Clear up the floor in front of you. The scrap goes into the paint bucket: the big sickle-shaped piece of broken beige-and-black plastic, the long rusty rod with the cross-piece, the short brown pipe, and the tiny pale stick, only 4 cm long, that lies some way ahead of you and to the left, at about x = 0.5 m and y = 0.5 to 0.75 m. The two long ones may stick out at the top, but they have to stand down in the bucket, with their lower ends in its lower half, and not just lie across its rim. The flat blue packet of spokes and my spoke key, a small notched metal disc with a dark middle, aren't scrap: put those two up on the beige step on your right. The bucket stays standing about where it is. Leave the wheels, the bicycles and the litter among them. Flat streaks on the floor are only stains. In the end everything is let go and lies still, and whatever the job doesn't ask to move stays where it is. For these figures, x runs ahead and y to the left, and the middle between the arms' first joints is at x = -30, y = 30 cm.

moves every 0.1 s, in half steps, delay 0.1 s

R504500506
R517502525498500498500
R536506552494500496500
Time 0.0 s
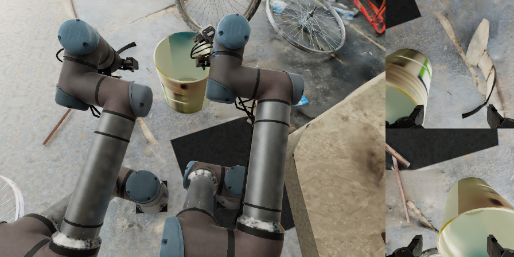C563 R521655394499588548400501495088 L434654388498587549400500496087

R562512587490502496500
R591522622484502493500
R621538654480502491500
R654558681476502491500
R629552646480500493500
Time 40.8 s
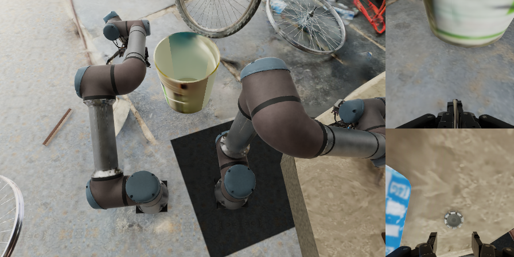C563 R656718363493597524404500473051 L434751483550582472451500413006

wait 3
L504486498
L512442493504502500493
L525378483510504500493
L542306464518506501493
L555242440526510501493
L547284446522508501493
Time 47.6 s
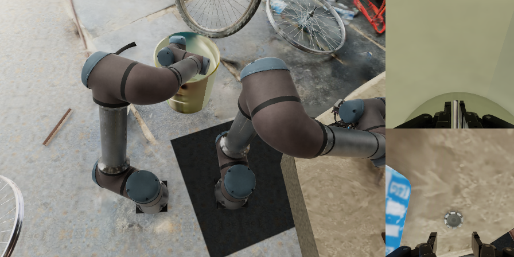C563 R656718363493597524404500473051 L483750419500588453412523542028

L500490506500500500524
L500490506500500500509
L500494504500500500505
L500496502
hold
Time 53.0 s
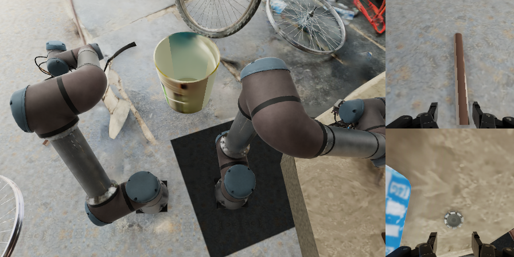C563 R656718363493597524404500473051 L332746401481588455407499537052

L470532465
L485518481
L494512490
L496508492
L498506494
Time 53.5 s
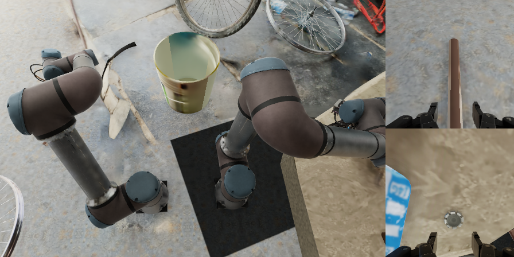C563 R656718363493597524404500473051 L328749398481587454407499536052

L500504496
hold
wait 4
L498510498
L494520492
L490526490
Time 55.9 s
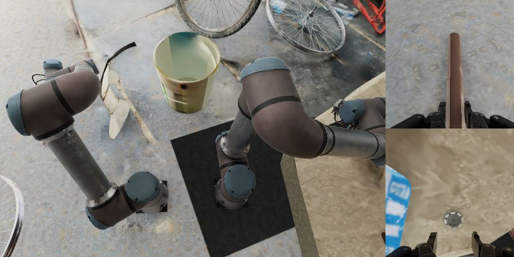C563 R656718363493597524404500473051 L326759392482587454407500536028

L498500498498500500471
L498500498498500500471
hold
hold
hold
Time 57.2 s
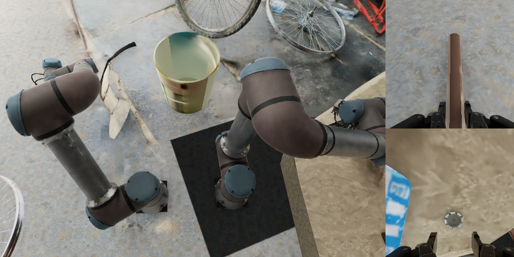C563 R656718363493597524404500473051 L326756392482586453407500536028

L498466504
L498476502
L498484502
L498488502
L498492502
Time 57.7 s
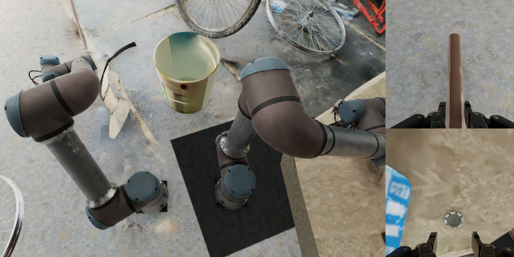C563 R656718363493597524404500473051 L326753392482586453407500536028

L500496502
hold
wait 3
L511492517504504498490
L547462556510514494490
L605418617521532489490
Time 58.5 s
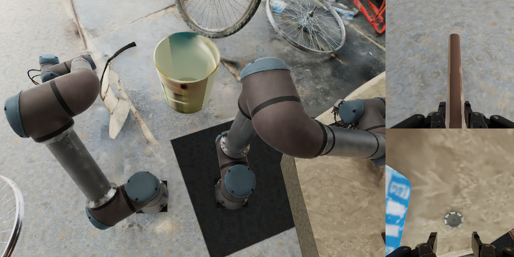C563 R656718363493597524404500473051 L327750395481587455407500538028

L680364680531554481490
L661380658527548485490
L730338689535566480490
L680376638527552483490
L759330662535572478490
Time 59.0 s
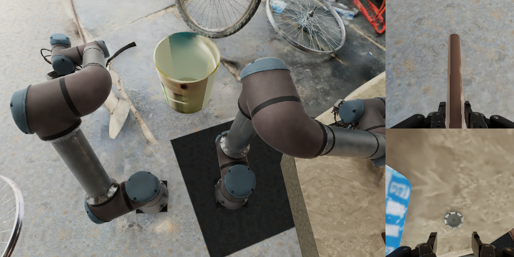C563 R656718363493597524404500473051 L354730420479594474421499561028

L705366619527558481490
L658398585521544487490
L732356595529562481490
L685386569523550485490
L793324577535578476490
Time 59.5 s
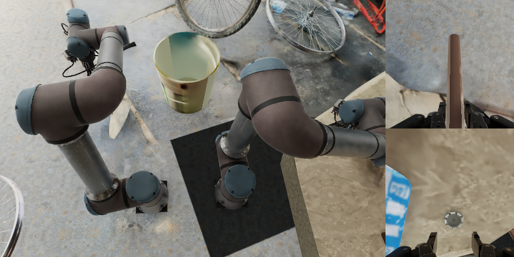C563 R656718363493597524404500473051 L381712434483598492440496580028

L736358555529564479490
L683392536521550485490
L749350521529568479490
L696384511523554483490
L785328489533580475490
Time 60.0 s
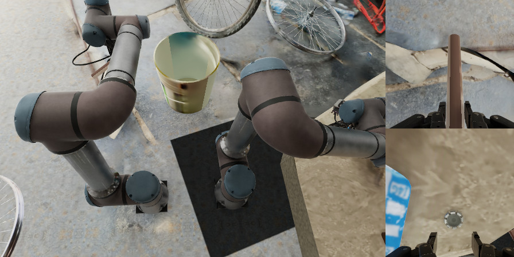C563 R656718363493597524404500473051 L419689442494599512470487595028

L725364484527564481490
L781328451533582475490
L712370454525564481490
L744346423531576477490
L679384436523558483490
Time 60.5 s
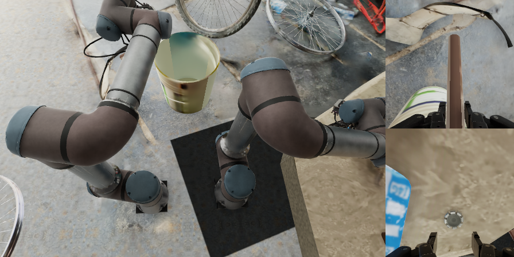C563 R656718363493597524404500473051 L453668437510596525501475597028

L694372415525566481490
L678378406525564481490
L652396413521554483490
L607426433517540489490
L566454457510524492490
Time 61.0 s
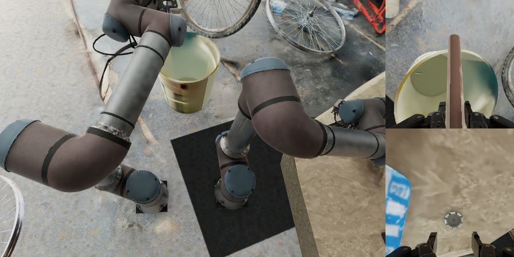C563 R656718363493597524404500473051 L479650425528591531527462588028

L535478476506514496490
L517490489502506498490
L508496494
L504500498
hold
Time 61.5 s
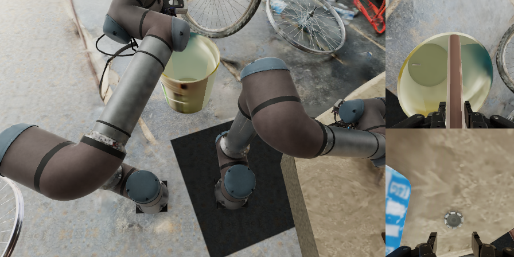C563 R656718363493597524404500473051 L483647422531590531531459586028

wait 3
L515534513494502500490
L554620541482510497490
L601738567464518494490
L593722560466516494490
L618812555452520492490
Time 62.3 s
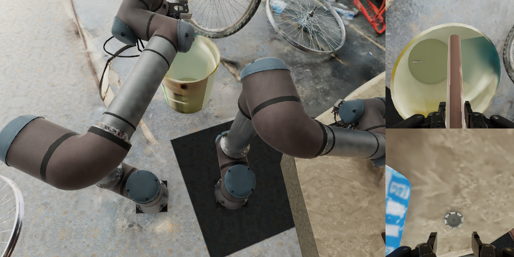C563 R656718363493597524404500473051 L491664427534592522535467588028

L589744534464514494490
L599804517454516492490
L572732505466512492490
L573760487460514492490
L557726479466512492490
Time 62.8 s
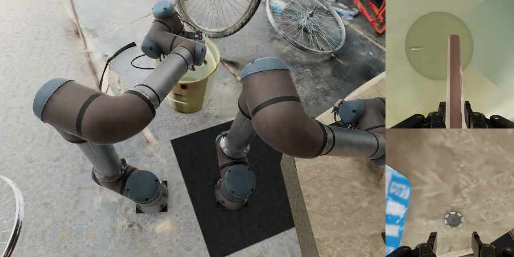C563 R656718363493597524404500473051 L506707431538592497542485590028

L541670480474508495490
L525612483484506495490
L513562489490502498490
L506530494
L504514498
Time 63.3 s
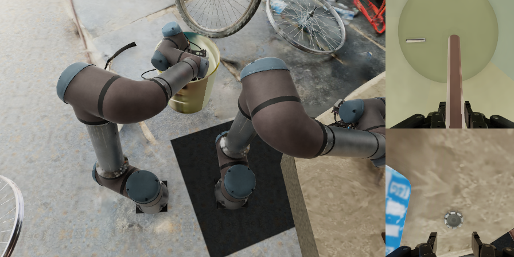C563 R656718363493597524404500473051 L509724429540591488544492589028

L502508498
L500504500
hold
hold
L500498500500500500519
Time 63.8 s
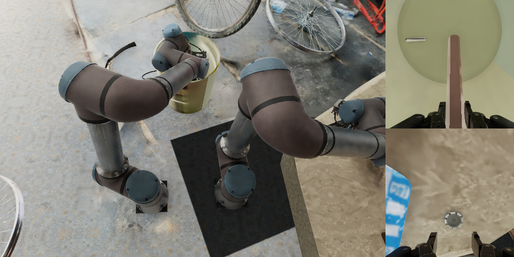C563 R656718363493597524404500473051 L510725429540591487544493590028

L500496500502500500519
L498496500502500500519
L498496502502500500519
L496486502500500500519
L492482504500500500505
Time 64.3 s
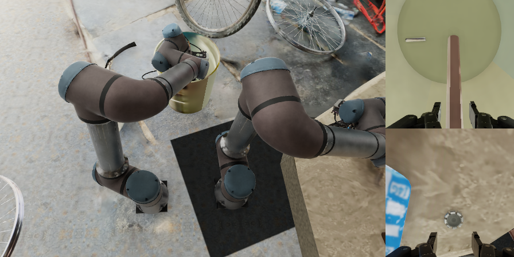C563 R656718363493597524404500473051 L510725429540591488544492590047

L492482502
L494484504
L496490502
L498494502
L498496502
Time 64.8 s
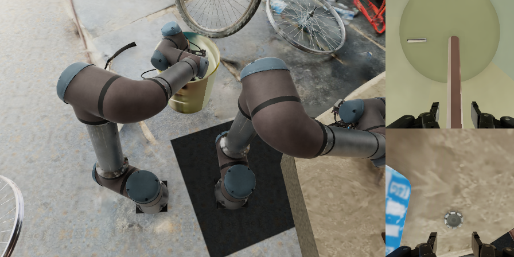C563 R656718363493597524404500473051 L509723429540591488544493590048

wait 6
L494486502500496502500
L474446509500486506500
L441386513499472514500
L401316513499456520500
L364254500499442526500
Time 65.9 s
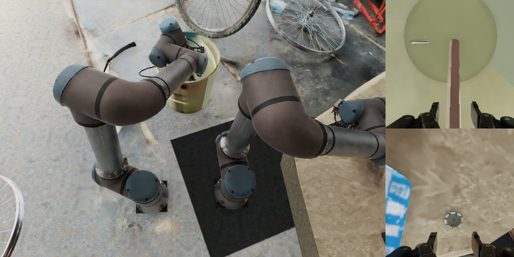C563 R656718363493597524404500473051 L505714431538592490538494592048

L384294495499450522500
L361266470499444524500
L397330471499458518500
L376306448501452520500
L365296428501448520500
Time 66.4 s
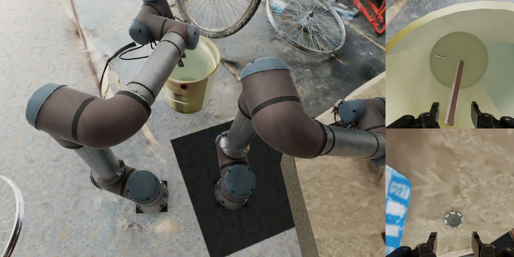C563 R656718363493597524404500473051 L486682429529596499512498599048

L389336437501458516500
L391342429501458514500
L415378438501468512500
L440416453502476508500
L461448470502486506500
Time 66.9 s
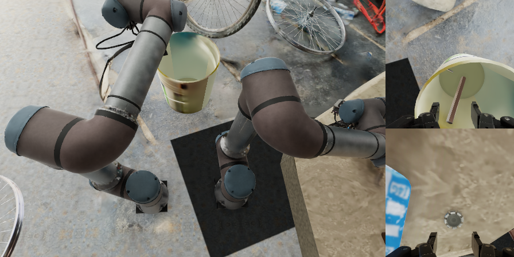C563 R656718363493597524404500473051 L470658419521598505491497600048

L479472483502492502500
L488488491
L494494498
hold
hold
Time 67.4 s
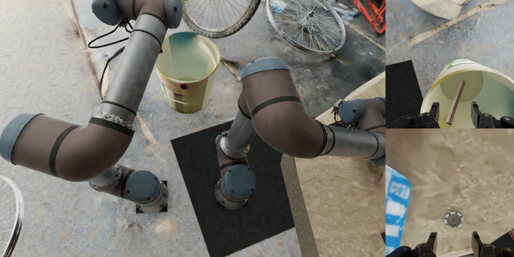C563 R656718363493597524404500473051 L467654417520598506488496599048

hold
L498504504498496502500
L489516514494488502500
L473532529488476499500
L454554546480460499500
L431578563474442499500
L406600576466424498500
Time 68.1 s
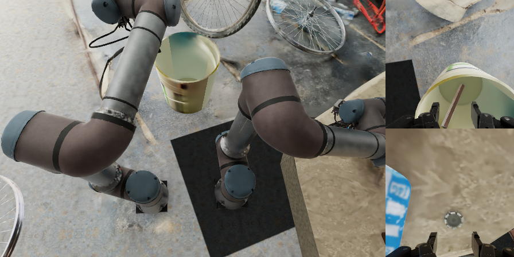C563 R656718363493597524404500473051 L462660422519598502473503596048

L382624585460410500500
L358646590456396500500
L336666587450386502500
L367634564460410500500
L353646557458404502500
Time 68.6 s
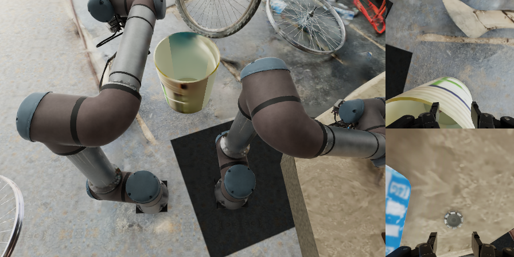C563 R656718363493597524404500473051 L442680434520597491429521567048

L338660547454400502500
L314684540448388504500
L349650527458410502500
L337662515456406502500
L332670500454402502500
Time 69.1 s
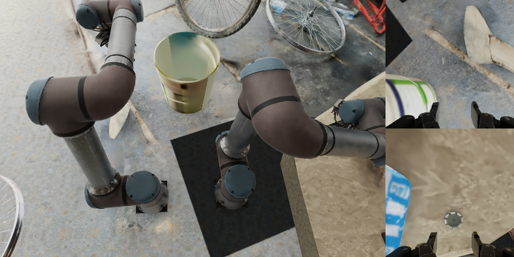C563 R656718363493597524404500473051 L418703440527594480406530518048

L318686488450396504500
L357648485460418502500
L357650475458418502500
L363648466460422502500
L366648458458424502500
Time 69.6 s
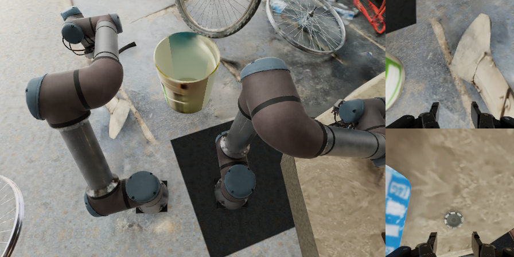C563 R656718363493597524404500473051 L394727437536590474409527468048

L376642454460428502500
L396622457466440500500
L424592464474454501500
L451562476482470499500
L473536487490484500500
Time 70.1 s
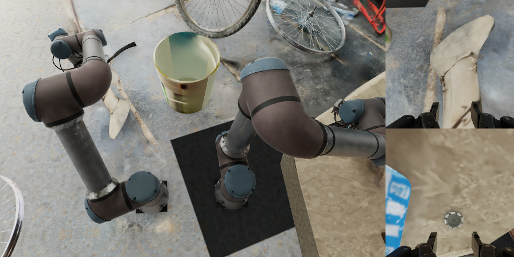C563 R656718363493597524404500473051 L379743431543585471423519439048

L486520493494492500500
L494512498
L498508498
L500506500
L502504500
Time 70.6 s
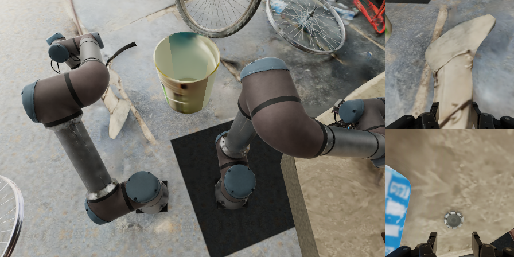C563 R656718363493597524404500473051 L378745431544585471424518437048

hold
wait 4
R489502512498500502500
R464508536492504510500
R427516571483508517500
R391524599473514525500
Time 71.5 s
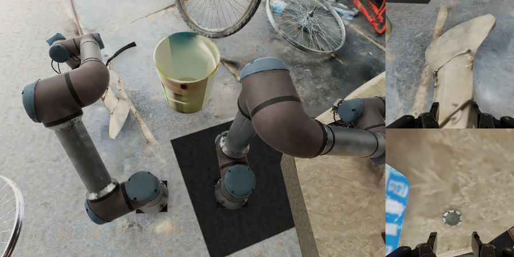C563 R653718365492597522403497474051 L378745431544585470424518437048

R367526614467516527500
R361526610465516524500
R380520589469514519500
R415514560477510511500
R448508536486506507500
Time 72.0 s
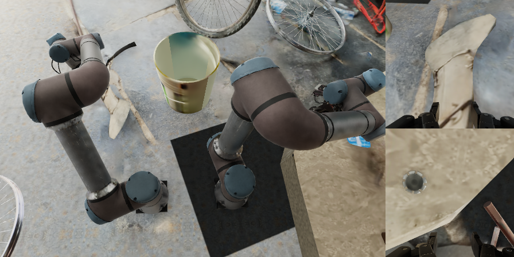C563 R635722380481598508403482483051 L378745431544585470424518437048

R473504519492502504500
R488502509
R494500504
hold
hold
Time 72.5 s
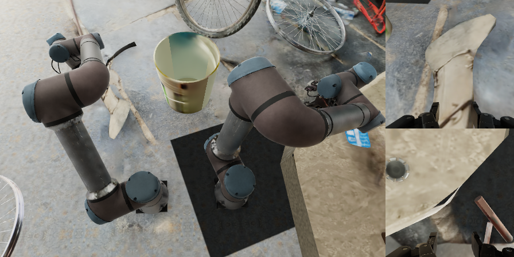C563 R631722383479598504403480485051 L378745431544585470424518437048

R498504504498500500500
R487512513490502504500
R473526527480504507500
R454544544463506512500
R433560561449506512500
R415572574434506509500
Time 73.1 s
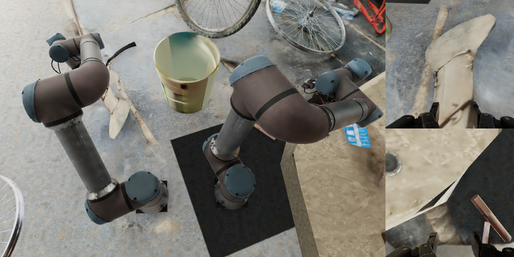C563 R627726386476597494404475489051 L378745431544585470424518437048

R398582583422504502500
R386588589414500494500
R378590592411496482500
R374590590411490472500
R374586588418486462500
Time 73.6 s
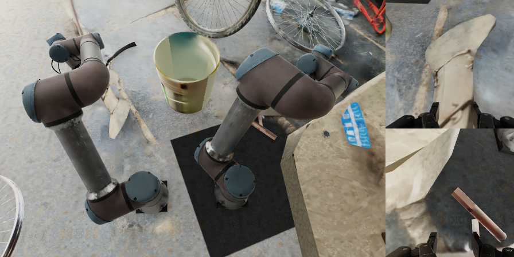C563 R609740401478584451403476502051 L378745431544585470424518437048

R378580581426482457500
R389572573438480457500
R407560560452480460500
R430544545465484468500
R455530528479488479500
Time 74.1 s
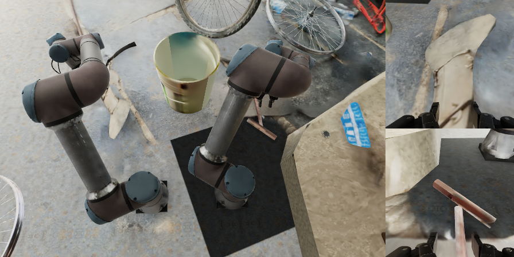C563 R593750411500567426400496497051 L378745431544585470424518437048

R473518515489494487500
R488510507494496494500
R494504504
hold
hold
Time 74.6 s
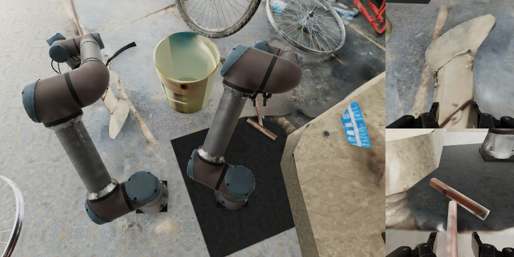C563 R591751413504564424400500495051 L378745431544585470424518437048

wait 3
R502508490500502500494
R505516480500502500494
R505520476500502500494
R503524470
R503524468
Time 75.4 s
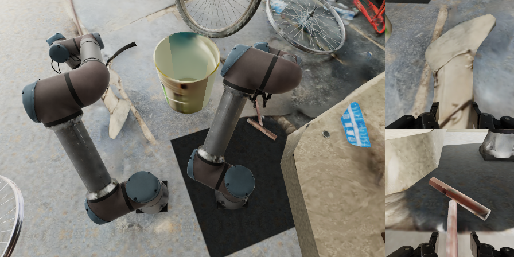C563 R591754411504564423400500495045 L378745431544585470424518437048

R503524468
R503520472
R501520474
R501518476
R501514480
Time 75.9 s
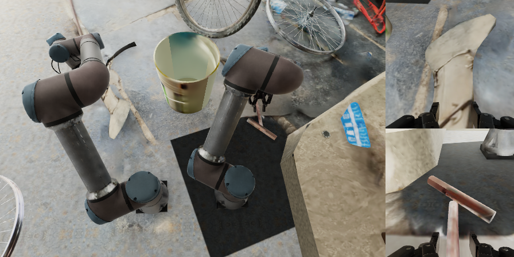C563 R592757406504564423400500495045 L378745431544585470424518437048

R501510484
R501506488
R500502492500500500460
R500500494500500500460
R500498496500500500460
